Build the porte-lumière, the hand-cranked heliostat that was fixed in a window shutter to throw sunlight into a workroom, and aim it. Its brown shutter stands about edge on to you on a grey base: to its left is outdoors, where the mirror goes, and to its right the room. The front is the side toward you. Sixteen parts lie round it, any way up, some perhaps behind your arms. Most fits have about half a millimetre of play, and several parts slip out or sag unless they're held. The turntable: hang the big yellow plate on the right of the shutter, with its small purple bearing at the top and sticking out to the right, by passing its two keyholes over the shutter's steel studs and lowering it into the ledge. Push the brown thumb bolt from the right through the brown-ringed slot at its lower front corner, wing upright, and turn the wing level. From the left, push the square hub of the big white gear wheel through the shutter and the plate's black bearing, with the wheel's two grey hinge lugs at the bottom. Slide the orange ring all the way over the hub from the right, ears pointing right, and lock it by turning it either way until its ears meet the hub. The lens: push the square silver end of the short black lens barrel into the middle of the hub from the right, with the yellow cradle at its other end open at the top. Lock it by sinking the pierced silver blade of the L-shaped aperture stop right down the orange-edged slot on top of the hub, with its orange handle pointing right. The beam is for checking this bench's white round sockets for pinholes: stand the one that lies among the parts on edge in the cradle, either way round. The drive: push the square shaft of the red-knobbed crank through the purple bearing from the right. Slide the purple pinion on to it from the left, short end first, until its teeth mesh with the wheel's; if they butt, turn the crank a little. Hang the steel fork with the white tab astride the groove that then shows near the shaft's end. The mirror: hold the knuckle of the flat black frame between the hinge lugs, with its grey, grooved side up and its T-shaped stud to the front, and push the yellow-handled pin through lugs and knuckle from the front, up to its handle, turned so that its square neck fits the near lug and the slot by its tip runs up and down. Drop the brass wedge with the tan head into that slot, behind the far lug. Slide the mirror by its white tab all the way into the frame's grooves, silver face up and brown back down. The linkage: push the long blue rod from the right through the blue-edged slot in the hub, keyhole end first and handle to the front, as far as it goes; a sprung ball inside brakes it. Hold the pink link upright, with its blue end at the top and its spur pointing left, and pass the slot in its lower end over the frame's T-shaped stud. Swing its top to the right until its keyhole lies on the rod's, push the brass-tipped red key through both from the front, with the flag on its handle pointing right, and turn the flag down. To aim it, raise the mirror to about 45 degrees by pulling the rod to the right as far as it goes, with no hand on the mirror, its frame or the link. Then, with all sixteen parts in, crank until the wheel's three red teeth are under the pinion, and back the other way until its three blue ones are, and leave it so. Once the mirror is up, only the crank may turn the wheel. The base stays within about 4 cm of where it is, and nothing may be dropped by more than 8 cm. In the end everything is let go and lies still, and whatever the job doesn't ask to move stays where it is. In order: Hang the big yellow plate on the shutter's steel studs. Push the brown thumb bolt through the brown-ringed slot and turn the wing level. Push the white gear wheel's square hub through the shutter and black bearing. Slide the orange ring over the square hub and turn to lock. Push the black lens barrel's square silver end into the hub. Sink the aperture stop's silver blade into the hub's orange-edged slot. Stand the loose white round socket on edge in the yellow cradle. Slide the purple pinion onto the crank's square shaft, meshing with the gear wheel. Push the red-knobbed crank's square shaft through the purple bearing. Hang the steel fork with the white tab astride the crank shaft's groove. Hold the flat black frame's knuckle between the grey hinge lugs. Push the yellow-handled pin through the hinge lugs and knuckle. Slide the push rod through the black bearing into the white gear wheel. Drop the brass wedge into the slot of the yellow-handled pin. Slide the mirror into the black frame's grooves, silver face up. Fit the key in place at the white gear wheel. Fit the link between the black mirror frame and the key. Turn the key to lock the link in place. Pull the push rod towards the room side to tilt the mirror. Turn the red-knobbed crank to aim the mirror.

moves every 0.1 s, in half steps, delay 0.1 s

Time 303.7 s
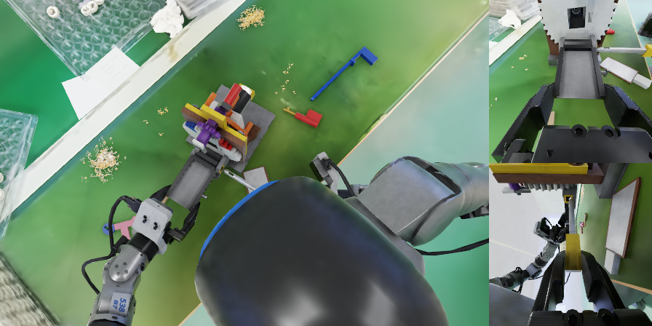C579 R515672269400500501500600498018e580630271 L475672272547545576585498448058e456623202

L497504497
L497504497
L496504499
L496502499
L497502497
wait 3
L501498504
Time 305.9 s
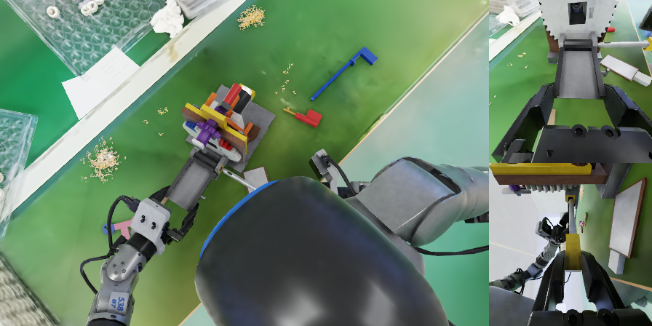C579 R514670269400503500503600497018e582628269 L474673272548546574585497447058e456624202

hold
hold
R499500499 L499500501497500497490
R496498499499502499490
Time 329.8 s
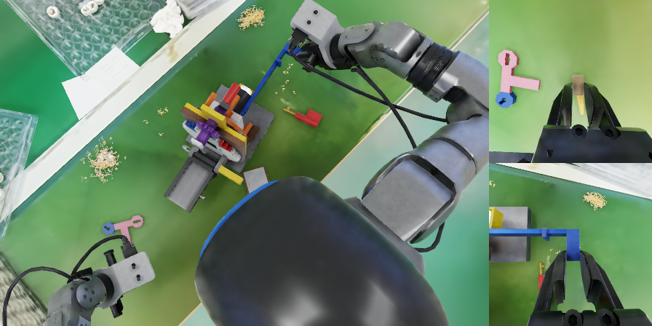C579 R527663337451581532554500584016e578612294 L451687236528595514542501409015e452610201

L500500500500500500509
hold
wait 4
L497482500
L491466497
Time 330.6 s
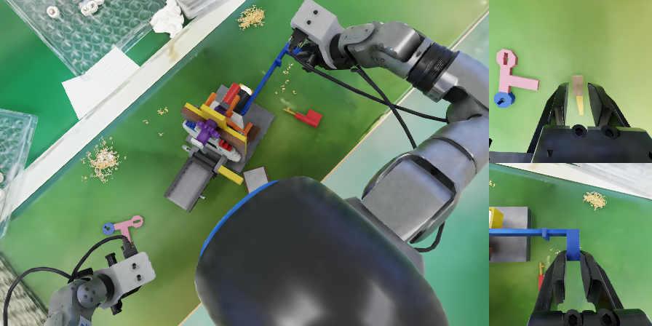C579 R527663337451581532554500584016e578612294 L451687236528595514543501410025e452610201

L497460497494500511500
L506464500489500523500
L507472501485500533500
L499476501482500538500
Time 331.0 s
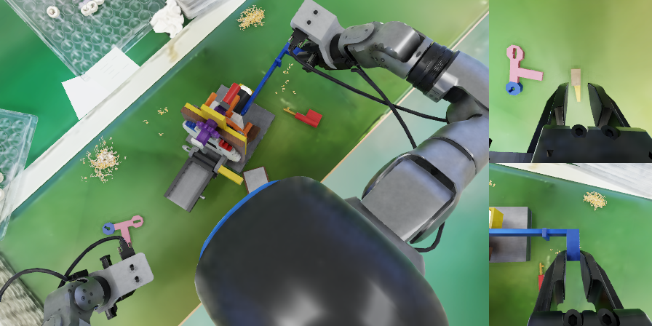C579 R527663337451581532554500584016e578612294 L450681235519598510543500410025e452605198

L494480506482498538500
L492482509481496540500
L504486510483494534500
L510488507486494528500
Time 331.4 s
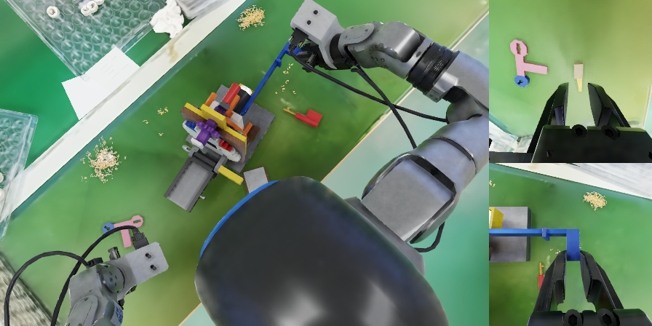C579 R527663337451581532554500584016e578612294 L450677236498600499544500410025e452605200

L511488503490494521500
L509488503493494518500
L506492503496496513500
L503502503499498507500
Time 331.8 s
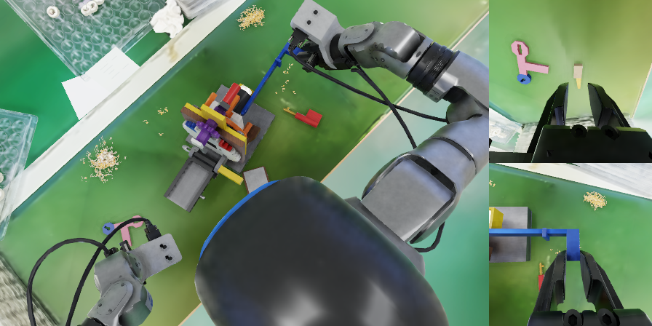C579 R527663337451581532554500584016e578612294 L452676237486599492547500412025e450609205

L500508500
L501514501
L500510500
L499506501
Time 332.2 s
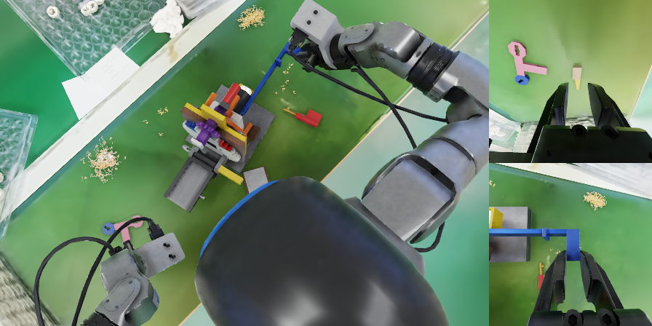C579 R527663337451581532554500584016e578612294 L453677237485598491548499412025e450610207

hold
hold
hold
hold
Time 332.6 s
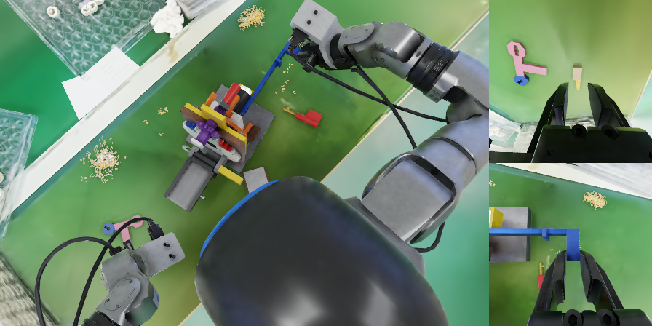C579 R527663337451581532554500584016e578612294 L452678237484598491548500412025e450611207

L501510501500502503500
L501522499
L497528497499502504500
L494528497
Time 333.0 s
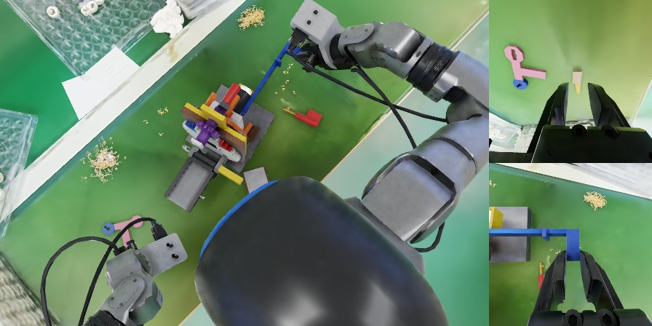C579 R527663337451581532554500584016e578612294 L453680237483598491547500412025e450612208

L493528499
L494528497
L494524500
L494518500
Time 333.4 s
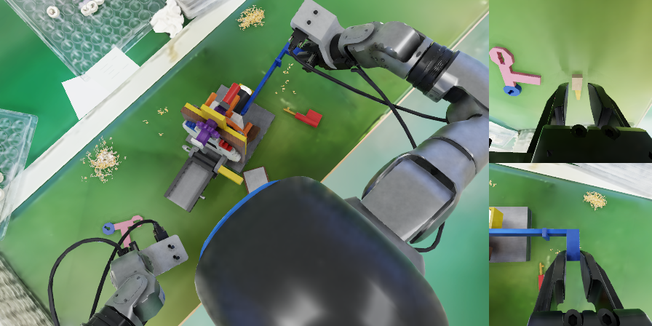C579 R527663337451581532554500584016e578612294 L452685236482598491547500412025e451615208

L496512499
L499510499
L500506500
hold
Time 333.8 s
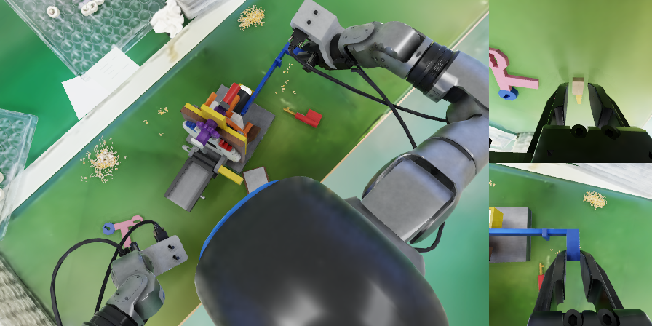C579 R527663337451581532554500584016e578612294 L451687236482598491546500411025e451616208

L501500501500502500474
L501500501500502500474
L501500501500502500487
L501500501500500500487
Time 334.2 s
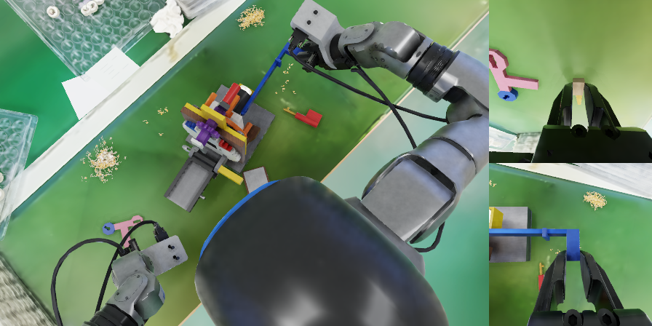C579 R527663337451581532554500584016e578612294 L451688236482598491546500411014e451616208

L501500501500500500487
hold
hold
L500488500
L500478500
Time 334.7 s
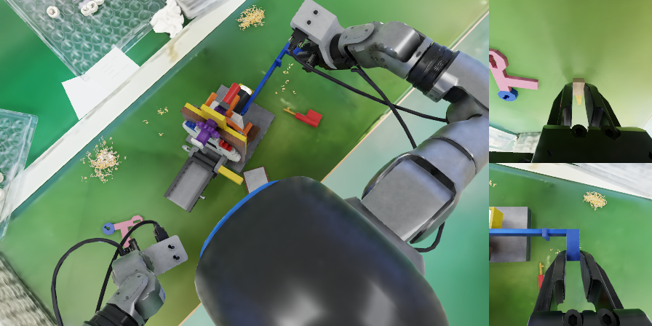C579 R527663337451581532554499584016e578612294 L451687236482598491546500411014e451616208

L501456501
L500442500
L501458499
L504482499
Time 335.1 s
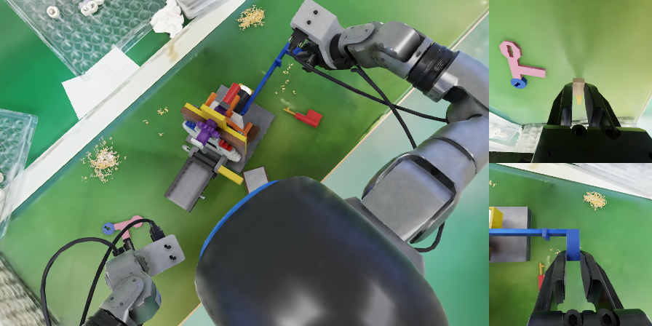C579 R527663337451581532554500584016e578612294 L451680236481598491546501411014e450612207

hold
hold
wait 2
L510488527510494490490
L525478552517486480490
